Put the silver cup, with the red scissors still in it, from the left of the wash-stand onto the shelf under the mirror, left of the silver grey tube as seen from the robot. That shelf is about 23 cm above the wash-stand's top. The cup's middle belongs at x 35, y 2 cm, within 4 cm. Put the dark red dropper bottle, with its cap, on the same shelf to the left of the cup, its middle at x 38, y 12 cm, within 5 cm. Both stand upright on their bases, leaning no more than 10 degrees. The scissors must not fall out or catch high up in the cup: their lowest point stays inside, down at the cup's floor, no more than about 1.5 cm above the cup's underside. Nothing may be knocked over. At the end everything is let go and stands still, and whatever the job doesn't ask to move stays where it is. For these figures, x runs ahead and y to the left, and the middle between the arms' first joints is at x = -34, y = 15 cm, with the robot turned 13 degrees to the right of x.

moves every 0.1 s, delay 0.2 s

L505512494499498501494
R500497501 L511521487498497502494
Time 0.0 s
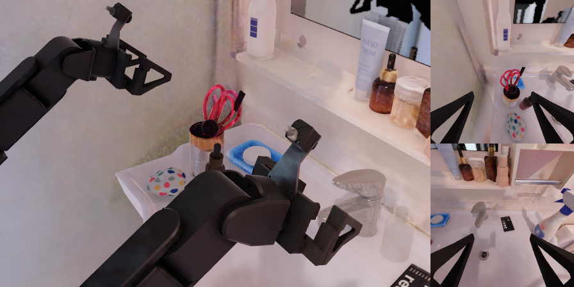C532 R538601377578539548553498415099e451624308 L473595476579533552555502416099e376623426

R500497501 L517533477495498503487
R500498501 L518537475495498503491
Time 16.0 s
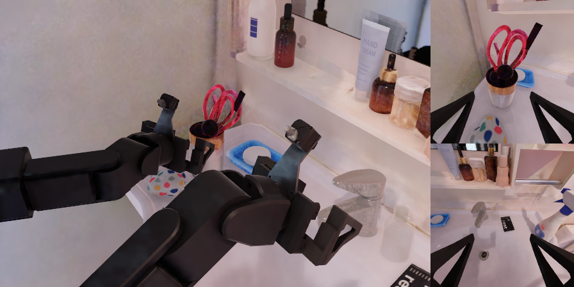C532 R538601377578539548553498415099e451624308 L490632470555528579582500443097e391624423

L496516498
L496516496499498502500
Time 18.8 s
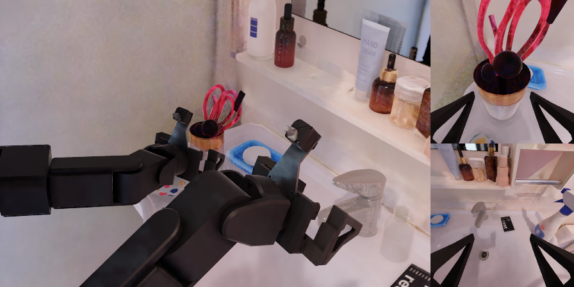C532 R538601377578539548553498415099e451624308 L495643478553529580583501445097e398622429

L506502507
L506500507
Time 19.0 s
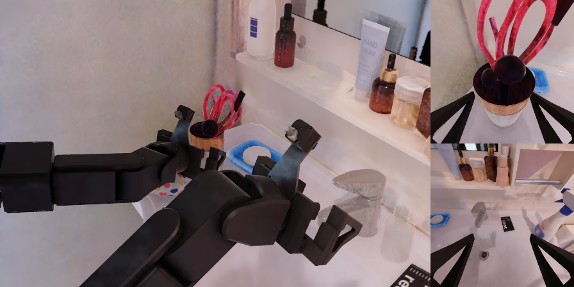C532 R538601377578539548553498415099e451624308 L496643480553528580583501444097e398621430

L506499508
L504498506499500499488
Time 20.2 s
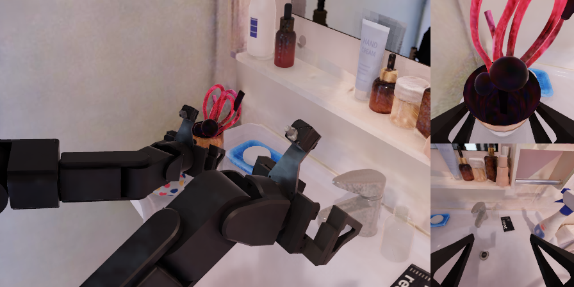C532 R538601377578539548553498415099e451624308 L498644482553528580583501444074e400621432

hold
hold
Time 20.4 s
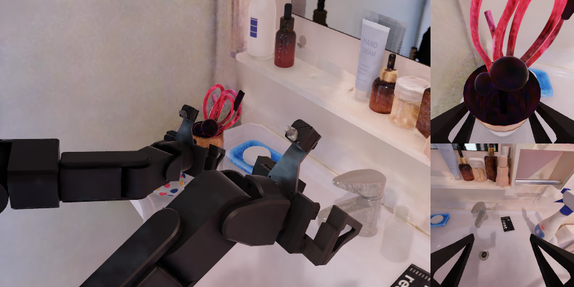C532 R538601377578539548553498415099e451624308 L498644482553529580583501444074e400621432

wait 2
L500493499
L500487499
L500475497501502499490
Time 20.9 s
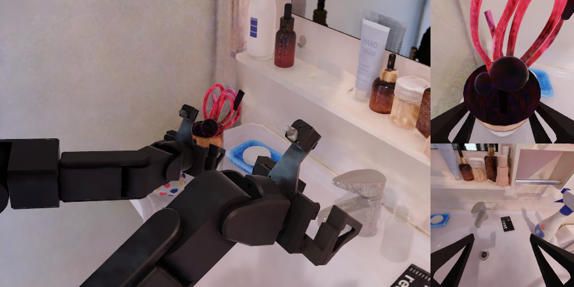C532 R538601377578539548553498415099e451624308 L498644483553529579583500444074e400621432

L500464497503503499490
L500456496504509498490
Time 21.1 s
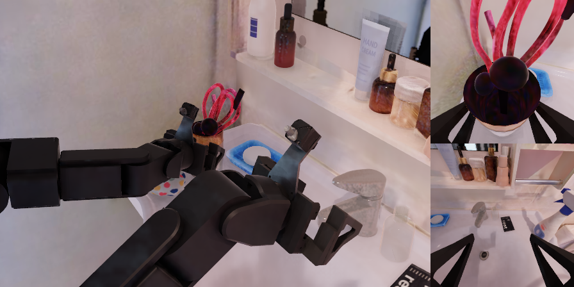C532 R538601377578539548553498415099e451624308 L498643482552532579583500445074e400621432

L501456494503514497490
L503451491503516497490
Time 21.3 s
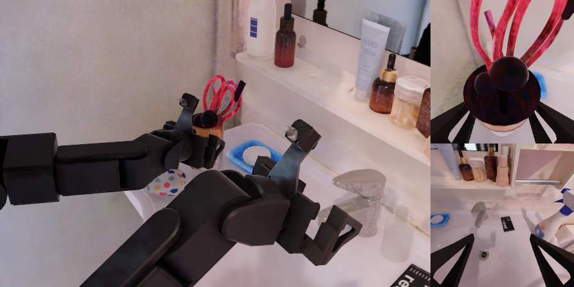C532 R538601377578539548553498415099e451624308 L498637482555532577582500442074e399620434

L506450486503517498490
L514447479503519497490
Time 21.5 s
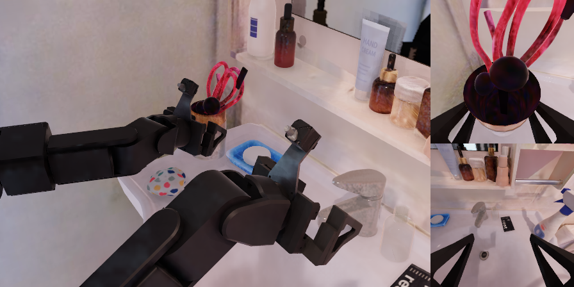C532 R538601377578539548553498415099e451624308 L499629481562531572575500434074e396619439

L518445477502519497490
L524439479503517496490
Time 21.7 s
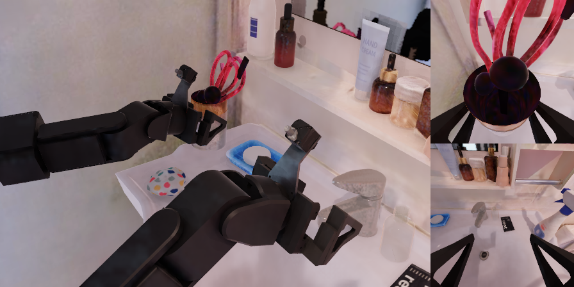C532 R538601377578539548553498415099e451624308 L500623478570533563567500426074e393617444

L526436479504517495490
L527441476503517496490
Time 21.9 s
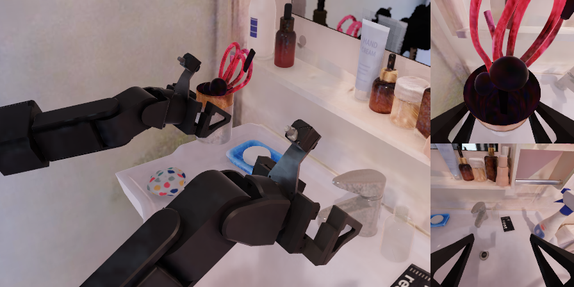C532 R538601377578539548553498415099e451624308 L504615473577534554557500418074e393615448

L525446477503516497490e523485517
L524449478502515497490e525484515
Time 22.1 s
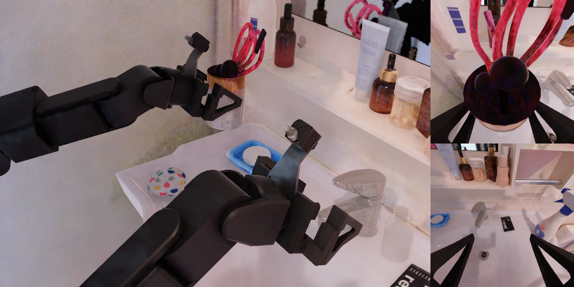C532 R538601377578539548553498415099e451624308 L510605469584532544547499412074e397612453

L523450479501514496490
L521454482502512496490
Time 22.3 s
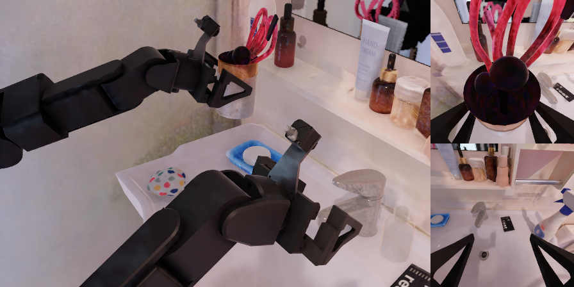C532 R538601377578539548553498415099e451624308 L515597464588532534536500407074e401609456

L519459483502511497490
L514469484502509498490
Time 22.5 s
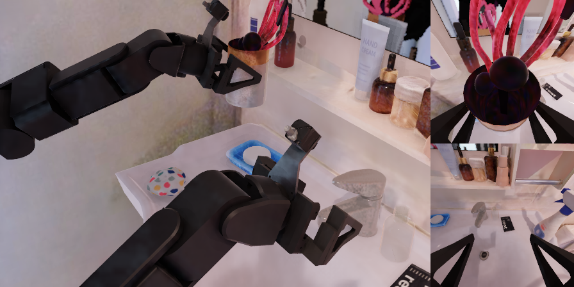C532 R538601377578539548553498415099e451624308 L518591461591532527529499404074e405607458

L512475487502507498490
L507487490500504499490
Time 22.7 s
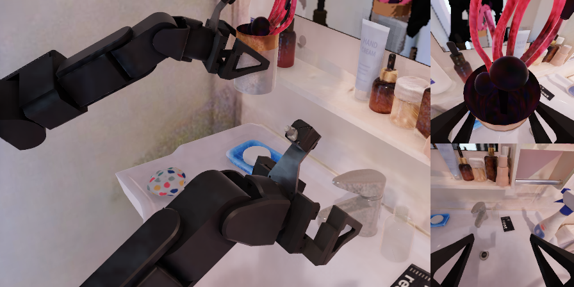C532 R538601377578539548553498415099e451624308 L522582458593530520521499402074e409603461

L504494495
L503498495
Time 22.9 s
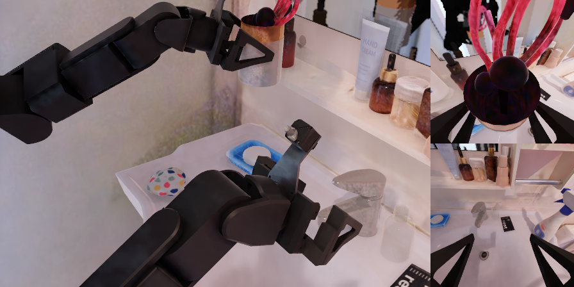C532 R538601377578539548553498415099e451624308 L523579457594530516517500401074e411601463

L503498495
L503498494
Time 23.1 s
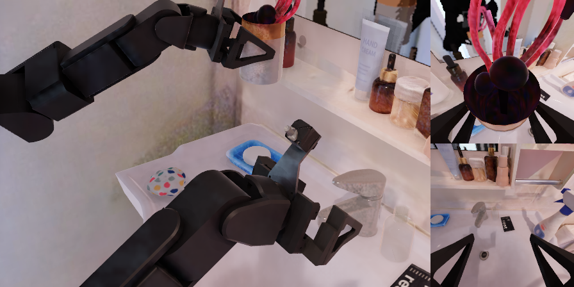C532 R538601377578539548553498415099e451624308 L524578457594530516516500401074e412601463

L503498494
L502498496
L501498498
L501498500
